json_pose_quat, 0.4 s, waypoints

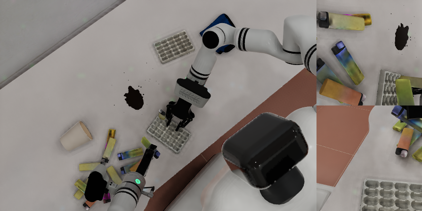R 262 -34 22, -16 63 -76, 97 25 0, 26. L 240 86 105, 27 -62 -73, 28 -68 68, 22. Camera 117 178 1203, 18 -18 -97, -70 -71 0
{"right": {"position": [0.262, -0.034, 0.022], "rotation": [0.271, -0.573, -0.744, -0.211], "gripper": 0.026}, "left": {"position": [0.240, 0.086, 0.105], "rotation": [0.357, 0.913, 0.182, 0.079], "gripper": 0.022}}

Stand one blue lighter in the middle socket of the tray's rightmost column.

{"right": {"rotation": [0.272, -0.573, -0.744, -0.211]}, "left": {"position": [0.246, 0.051, 0.108], "rotation": [0.399, 0.802, 0.436, -0.081], "gripper": 0.000}}
